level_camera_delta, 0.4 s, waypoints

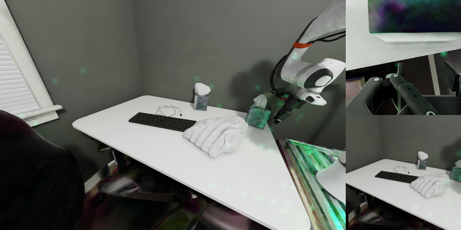R 641 330 608, -19 96 21, 63 -5 77, 59. Camera 390, 0 44 90, 100 -1 0

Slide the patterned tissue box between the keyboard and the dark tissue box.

R488513510510498509501
